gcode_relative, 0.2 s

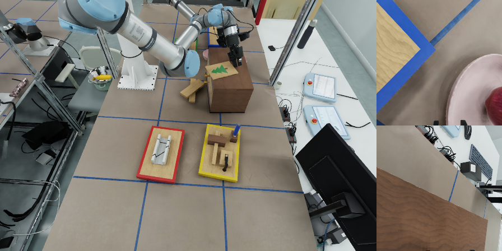R 674 -135 252, 30 -66 -68, 27 -63 73, 50. L 657 312 62, 32 -32 -89, 64 -62 46, 30. Camera 415 -1131 1006, -2 57 -82, 100 5 1

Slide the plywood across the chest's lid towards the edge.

T1 G91 G1 X-3.4 Y-1.5 Z-0.1 A0.0 B0.0 C0.0 S49.9
